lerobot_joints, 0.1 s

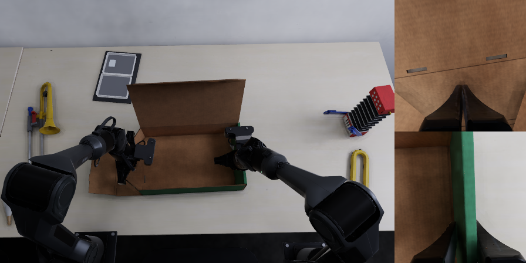R joints 38 106 -54 -12 34 42, 280 -111 43, 21 1 -98, 11 -99 1, 19. L joints -13 105 -46 -7 37 84, 262 225 20, -2 -5 -100, -100 3 1, 0. Camera 9 -2 911, 39 3 -92, 5 -100 -1
{"right_j1.pos": 38.4, "right_j2.pos": 105.6, "right_j3.pos": -53.7, "right_j4.pos": -11.5, "right_j5.pos": 34.4, "right_j6.pos": 41.9, "right_grip.pos": 19, "left_j1.pos": -13.2, "left_j2.pos": 104.7, "left_j3.pos": -45.6, "left_j4.pos": -6.8, "left_j5.pos": 37.4, "left_j6.pos": 84.2, "left_grip.pos": 0}

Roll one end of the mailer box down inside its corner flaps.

{"right_j1.pos": 39.0, "right_j2.pos": 105.4, "right_j3.pos": -53.4, "right_j4.pos": -11.5, "right_j5.pos": 34.4, "right_j6.pos": 42.4, "right_grip.pos": 3, "left_j1.pos": -13.5, "left_j2.pos": 106.3, "left_j3.pos": -44.8, "left_j4.pos": -6.7, "left_j5.pos": 37.0, "left_j6.pos": 84.1, "left_grip.pos": 0}
